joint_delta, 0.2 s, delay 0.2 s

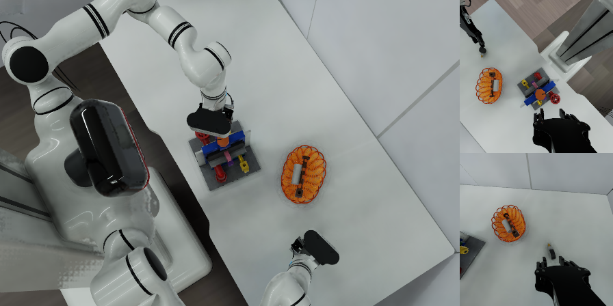R joints 7 81 -108 -83 -115 -50 -188, 367 -344 68, 42 19 -89, 27 -96 -8, 37. L joints -81 -87 134 83 94 90 239, 307 62 214, 0 -1 -100, -73 68 0, 43. Camera 144 -314 1347, 13 24 -96, 87 -49 -1

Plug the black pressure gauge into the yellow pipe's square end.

R491505492534532540395501 L500500500500500500500501
